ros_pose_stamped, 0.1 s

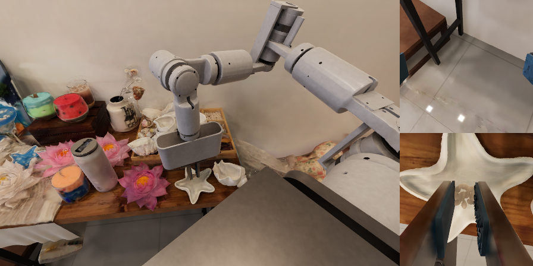R 306 -215 54, 3 -6 -100, -32 -95 5, 14. L 515 406 -263, 74 0 -67, 0 -100 0, 94. Base. Head -38 42. Camera 44 -35 510, 59 -46 -67, -61 -79 0
right_pose: {position: {x: 0.3057, y: -0.2148, z: 0.0542}, orientation: {x: 0.986, y: -0.160, z: 0.020, w: 0.028}}
right_gripper: {position: 0.0144}
left_pose: {position: {x: 0.5149, y: 0.4056, z: -0.2634}, orientation: {x: -0.915, y: 0.003, z: -0.404, w: 0.000}}
left_gripper: {position: 0.0940}
base: {forward: 0.0000, left: 0.0000, turn_left: 0.000}
head: {pan: -0.663, tilt: 0.732}

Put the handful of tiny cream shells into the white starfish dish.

right_pose: {position: {x: 0.3049, y: -0.2147, z: 0.0518}, orientation: {x: 0.986, y: -0.160, z: 0.021, w: 0.027}}
right_gripper: {position: 0.0104}
left_pose: {position: {x: 0.5148, y: 0.4058, z: -0.2634}, orientation: {x: -0.915, y: 0.003, z: -0.404, w: 0.001}}
head: {pan: -0.662, tilt: 0.732}
